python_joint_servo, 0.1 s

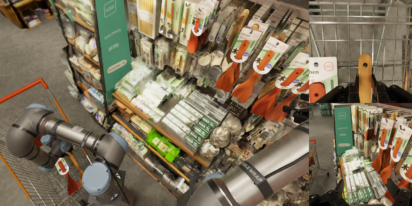R joints -147 -61 -100 -112 148 -94, 219 -415 1416, 69 49 -53, 57 -82 -1, 88. L joints -16 -173 -90 -14 89 28, 274 722 440, -3 -14 -99, 72 -69 8, 27. Camera -125 8 1884, 55 3 -84, 7 -100 1
right.servo_j([-2.563, -1.072, -1.737, -1.962, 2.579, -1.637])
right.gripper.move(0.088)
left.servo_j([-0.271, -3.025, -1.574, -0.249, 1.560, 0.487])
left.gripper.move(0.027)

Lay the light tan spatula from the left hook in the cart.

left.servo_j([-0.273, -3.023, -1.570, -0.253, 1.567, 0.476])
left.gripper.move(0.044)
